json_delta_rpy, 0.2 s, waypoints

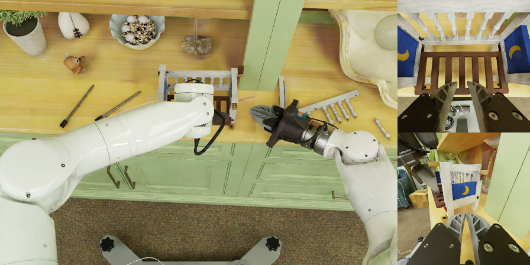R 578 -175 54, 52 81 -26, 84 -54 0, 0. L 560 -25 59, 40 -1 -92, -3 -100 0, 19. Camera 85 -26 1048, 40 0 -92, 0 -100 0

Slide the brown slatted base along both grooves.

{"right": {"position": {"x": 0.1, "y": 0.0, "z": 0.1}, "rotation": {"roll": 0.0, "pitch": 0.0, "yaw": -0.1}}, "left": {"position": {"x": -2.3, "y": 0.9, "z": 6.5}, "rotation": {"roll": 0.1, "pitch": 0.1, "yaw": 0.0}}}
